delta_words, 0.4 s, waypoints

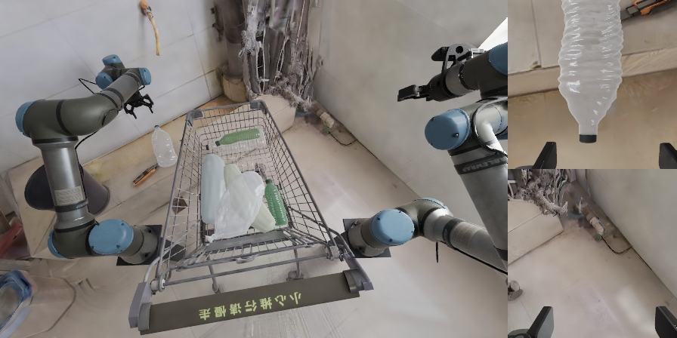R 508 587 536, 0 87 49, 100 0 0, 87. L -636 1023 836, 14 94 -31, -91 -1 -42, 87. Camera 1429, -2 90 44, 100 2 0

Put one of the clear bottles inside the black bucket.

L right 6 down 35 away 17 cw 1 tipright 1 close 1
